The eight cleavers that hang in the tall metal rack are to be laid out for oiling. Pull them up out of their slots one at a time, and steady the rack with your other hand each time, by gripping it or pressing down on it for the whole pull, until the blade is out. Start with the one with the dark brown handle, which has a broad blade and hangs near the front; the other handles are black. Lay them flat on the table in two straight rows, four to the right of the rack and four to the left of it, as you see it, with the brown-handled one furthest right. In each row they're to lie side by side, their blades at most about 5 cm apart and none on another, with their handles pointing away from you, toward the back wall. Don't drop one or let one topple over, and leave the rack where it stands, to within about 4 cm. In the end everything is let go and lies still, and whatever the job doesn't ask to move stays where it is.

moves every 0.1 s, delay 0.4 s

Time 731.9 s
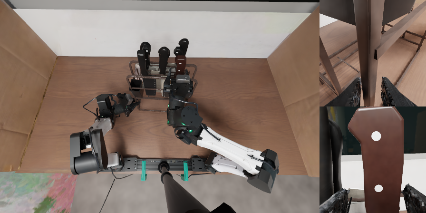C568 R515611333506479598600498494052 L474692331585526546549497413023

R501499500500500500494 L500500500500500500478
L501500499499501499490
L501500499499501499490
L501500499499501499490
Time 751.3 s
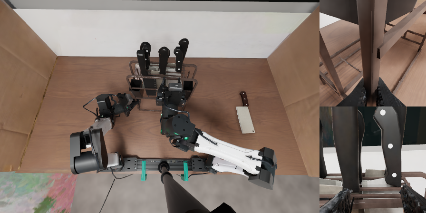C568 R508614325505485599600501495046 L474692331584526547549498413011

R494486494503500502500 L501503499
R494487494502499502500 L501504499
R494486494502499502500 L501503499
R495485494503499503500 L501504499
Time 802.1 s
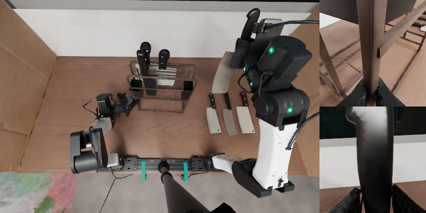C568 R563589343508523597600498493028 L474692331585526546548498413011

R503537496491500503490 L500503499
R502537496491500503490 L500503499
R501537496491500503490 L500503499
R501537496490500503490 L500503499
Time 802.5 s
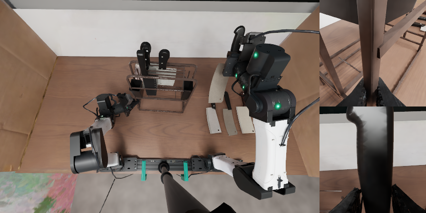C568 R563604344506537593600498494028 L474692331585526546548498413011

R502535496491500502490 L500503499
R502536496491500502490 L500503499
R502538497490500502490 L500503499
R502537497491500502490 L500503499
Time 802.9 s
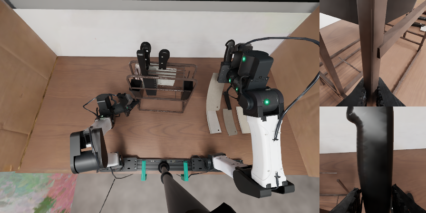C568 R563619344505550587600498495028 L474692331585526546548498413011

R502537498491501502490 L500503499
R501540500490501502490 L500503499
R501538501490501502490 L500503499
R501541503490501502490 L500503499
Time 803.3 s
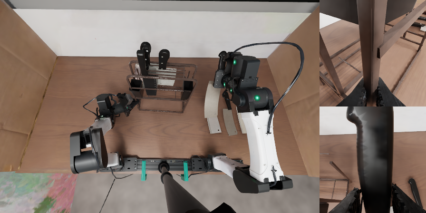C568 R563634343504561579600498497028 L474692331585526546548498413011

R501544504489500502490 L500503499
R501544504489500502490 L500503499
R501544504489500502490 L500503499
R501544504489500502490 L500503499
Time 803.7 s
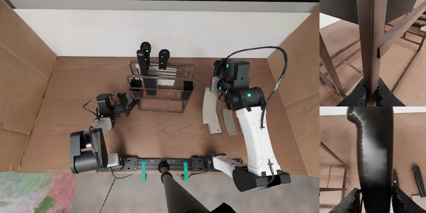C568 R563647342503571570600498497028 L474692331585526546548498413011

R501543503489500501490 L500503499
R501544503489500501490 L500503499
R501545503489500501490 L500503499
R502544502489500501490 L500503499
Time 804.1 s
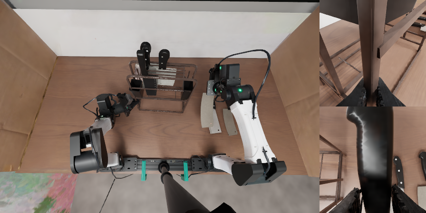C568 R563662343502580560600499498028 L474692331585526546548498413011

R502545502488499501490 L500503499
R501545502488499501490 L500503499
R501545502488499501490 L500503499
R501546500488499501490 L500503499
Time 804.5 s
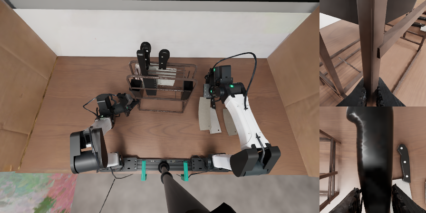C568 R563677343502587549600499498028 L474692331585526546548498413011

R501546500488499501490 L500503499
R501542500490499501490 L500503499
R501542499491499501490 L500503499
R501542499491499501490 L500503499
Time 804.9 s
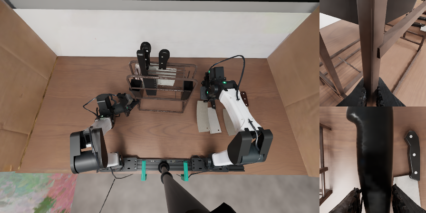C568 R563691344501593536600499498028 L474692331585526546548498413011

R502530497493499501490 L500503499
R502529497495499501490 L500503499
R501526498497499501490 L500503499
R501528497497499500490 L500503499
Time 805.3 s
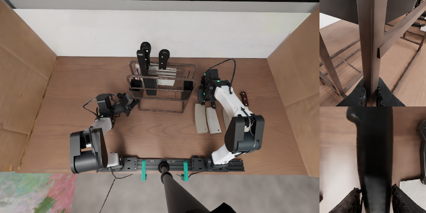C568 R563705344501597525600500499028 L474692331585526546548498413011

R501523494496500500490 L500503499
R501519495497500500490 L500503499
R501517497 L500503499
R501517496 L500503499
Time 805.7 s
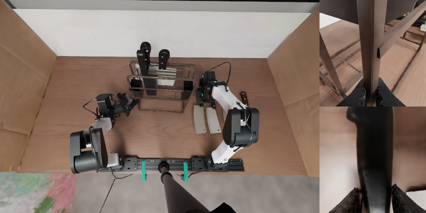C568 R563713345500598521600500499028 L474692331585526546548498413011

R501517494 L500503499
R501516495 L500503499
R501515495 L500503499
R501515495 L500503499
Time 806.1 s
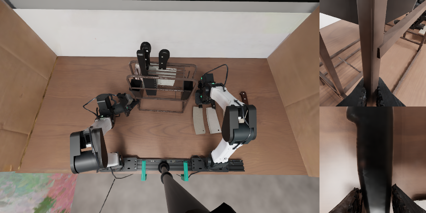C568 R563718345500598520600500499028 L474692331585526546548498413011

R501514495 L500503499
R501511495 L500503499
R501509495 L500503499
R501507495 L500503499
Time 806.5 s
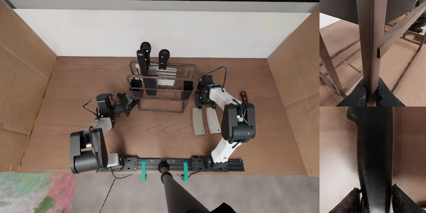C568 R564722345500598520600500499028 L474692331585526546548498413011

R501506496 L500503499
R501506495 L500503499
R501506496 L500503499
R501505496 L500503499
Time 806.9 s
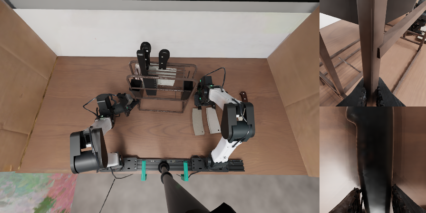C568 R564724344500598520600500499028 L474692331585526546548498413011

R501503498 L500503499
L500503499
L500503499
L500503499
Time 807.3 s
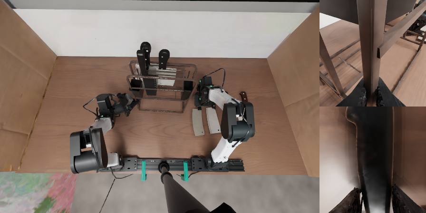C568 R564725344500598519600500499028 L474692331585526546548498413011

L500503499
L500503499
R500502500 L500503499499499499534
R500504500 L500503499499500499534
R500504500499500500515 L488497491500499500522
R500503499499500500515 L477486484503499501500
R500503499499500500513 L468476482508499502500
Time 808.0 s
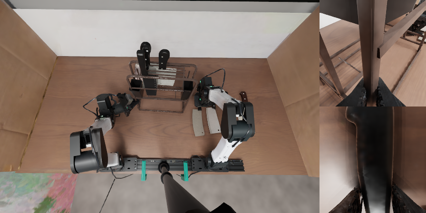C568 R564725343500598518600500499028 L474692331585526546548497413016

R498479499 L469452485517495502500
R497455499 L472434489523491502500
R495436501506496502500 L480421489522485501500
R493421511518494505500 L487426486515482496500
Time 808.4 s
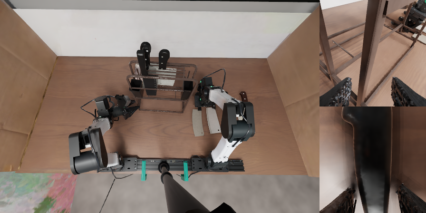C568 R564725344500598519600500499041 L470696326585529544551482416043

R491434507521491506509 L491438488508481493500
R491457500518490506509 L490450493503480492500
R491479491514490506500 L489457496501479492500
R491489485512490506500 L491456497503479493500
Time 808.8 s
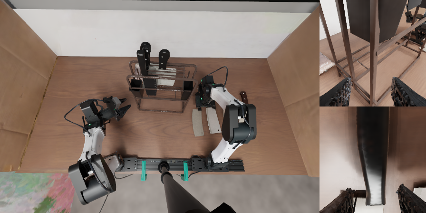C568 R564717339499599514600501500041 L463677322579520559560500420043

R491487486513489507500 L494453498505478494500
R490483488514489507500 L497448498507479496500
R490484488514489507500 L500443500510478497514
R489485487514489506500 L502440500512477498514
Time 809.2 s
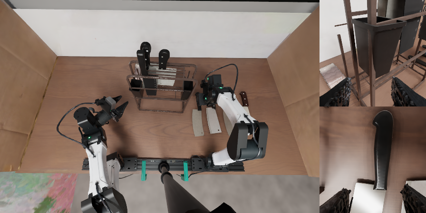C568 R562704339491594532599506510049 L462660319569511572572500431043

R489486487513489506500 L502440499512475498507
R491488491510491505500 L493452501510477499500
R491488491510491505500 L491452502511475498500
R490488490512491506500 L497452500511475498500
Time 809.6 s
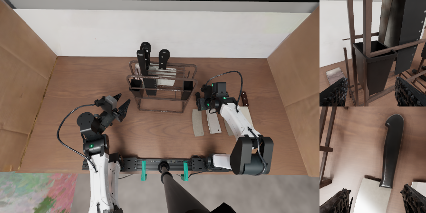C568 R560701335481588544597511520049 L467650317560506580580496440054

R489486488514490506500 L503446497512475498500
R488485487514489507500 L500446499512472497500
R488486486514488507500 L497451502511470497500
R488487486514488507500 L496453502510470498500
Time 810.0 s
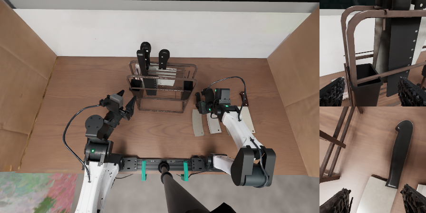C568 R558699332473581552595513529049 L475639316551501586586497449057

R487487486514488507500 L495453501510470498500
R486486486514487507500 L495452499510471497500
R487487486513488507500 L496457498508473498500
R489489490510490505500 L488467497505478499500
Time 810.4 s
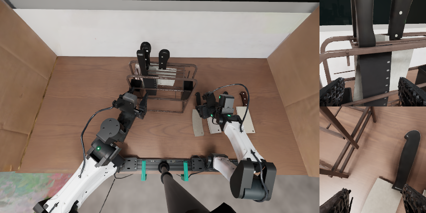C568 R556696328463571560591514539049 L488628315542494590591499458057

R487488487513489507500 L480477498503483500500
R486486484516487508500 L476481498503487499500
R485485480517486509500 L480480497503491497500
R484485481516485508500 L484481496503494497500
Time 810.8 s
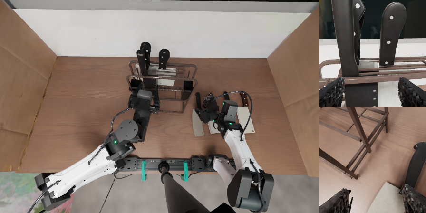C568 R554694324453560565586513550049 L496619316525486596597500474057

R485487483514486508500 L486481496503495497500
R488490488509489506500 L489484496503497498500
R489491489507491505500 L492489497502498498500
R490491490508492504500 L495493497
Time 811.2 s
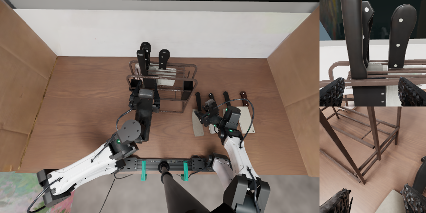C568 R552691320443546569580510559049 L494618317516486598599502484057

R491492489509492504500 L498496498
R492492488509492505500
R492492488508492505500
R492493490505494504500
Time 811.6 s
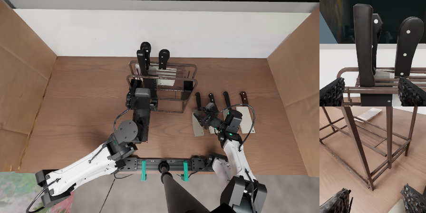C568 R550688316435535567574508567049 L491614316513484598599500487057

R493494493503495503500
R496495496502497502500
R497497497
R498498497
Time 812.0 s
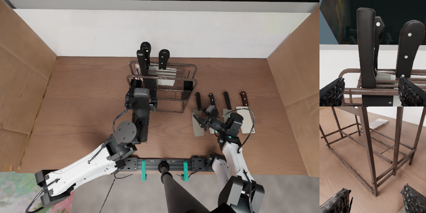C568 R548687313430527566569504572049 L491613316512483598599500488057

R498499497
R498498498
R499499499
hold
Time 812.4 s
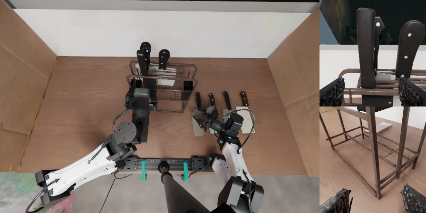C568 R548686312428525565567503574049 L491613316512483598599500488057

hold
hold
R492502509 L499502515500500498484
R484504518 L497503529501500496484
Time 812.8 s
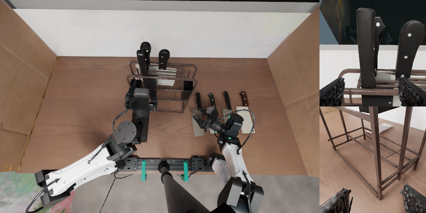C568 R547686312427524564567503574049 L491613316512483598599500488057

R478510524496501500500 L499504526500501496492
R480516525493503501500 L505506515500503498500
R489514520493505500500 L506503506500504499500
R492509518495505500500 L503504513
R492504518498505499500 L502505520499500499500
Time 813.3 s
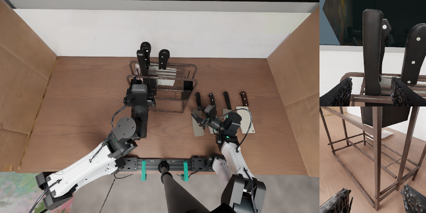C568 R544684315425520563564498577049 L489613320510482598599497490042

R491503518499504499500 L502505523
R494500516500503499500 L504505518
R495498516501503499500 L502503515
R494496516502502499500 L502502513
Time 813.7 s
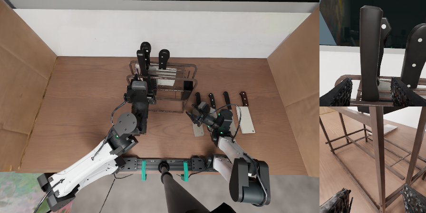C568 R539689319425524562565503576049 L490613323512481597599496487042

R493495516 L502503514
R495494515502502499500 L502504512
R495493515502502499500 L501504511
R494493515503502499500 L501503511
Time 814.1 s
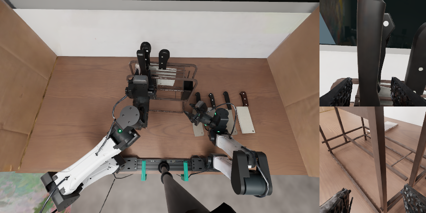C568 R536691321426525563566505575049 L490614328512481598599495487042

R495493514503502499485 L500503510
R497493513503502499485 L501504508
R498492512503502499492 L500504506
R498492511503501499500 L500504506
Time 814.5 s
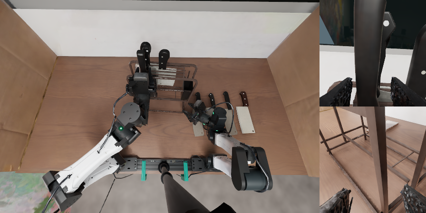C568 R535692323426526563566506575049 L491613330512481597599495487042

R498491511503501499500 L500504506
R498491511503501499500 L499504506
R499494508502501499487 L500503504
R500498504501501500487 L500502502
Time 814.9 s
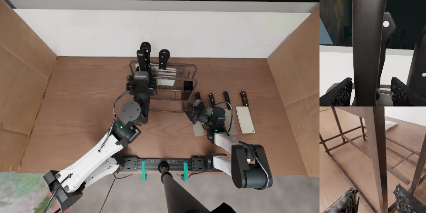C568 R534692323427526563566505575035 L491613331512481597599495486042

R500500502500500500494
hold
hold
hold
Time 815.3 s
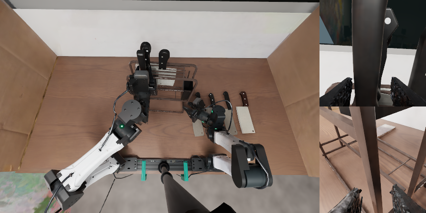C568 R534690326428524564567503574026 L491614332512482598599495487042

R499500499500500500477 L500500500500500500494
R499500499500500500477 L500500500500500500494
R501500500499501500489
R501500500498501501489
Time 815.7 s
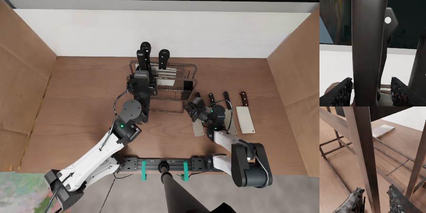C568 R534690326428524565567503574023 L491614332512482598599495487042

R501500500498501501489
hold
R501502500 L500500500500500500464
R500504500 L500500500500500500464
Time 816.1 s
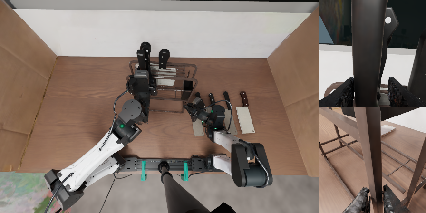C568 R534690326427524564566501575012 L491614332512482598599495487036

R500504500 L500500500500501500474
R500504499 L500500500500501500474
R500504499 L500500500500501500474
R500504499
R500504499
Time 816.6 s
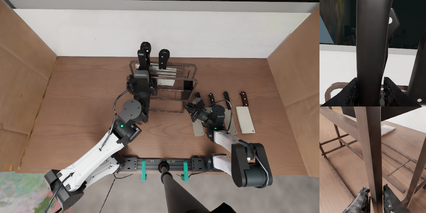C568 R534690326427524564566501575012 L491614332512482598599495487027

R500504499
R500504499
R500504499
R500504498
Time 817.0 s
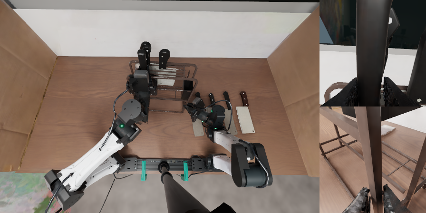C568 R534690326427524564566501575012 L491614332512482598599495487027

R500504498
R501504498 L500493499
R500504498 L500486499499500501490
R500504498 L500464499
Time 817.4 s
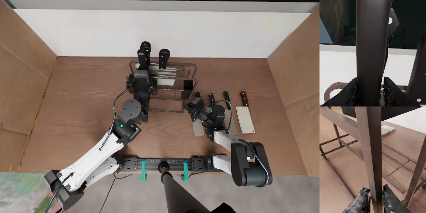C568 R534690327427524564567501575011 L491614332512482598599495486027

R501504498 L500443499501500500490
R501504498 L499426498504500499490
R501504498 L498423497505500498490
R501504498 L498427499503499500490
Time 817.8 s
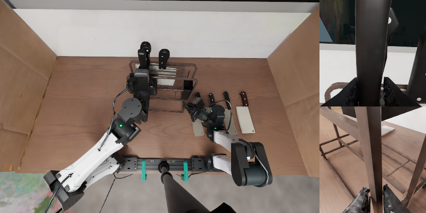C568 R534690327427524564567501575011 L491613333513485598599497486027

R501504498 L499431501
R501504499 L500431502502499502490
R501504498 L499431501503499502490
R501503498 L499453501504499501490
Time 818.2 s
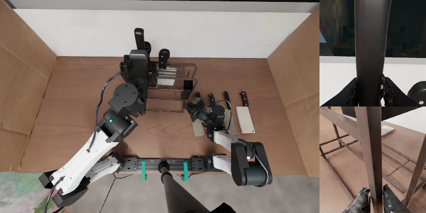C568 R534690327428524565567501574011 L491591332514485598599497486027

R501503498 L499476500504499500490
R501503498 L500495502
R501503499 L501500504
R500503499 L502501504
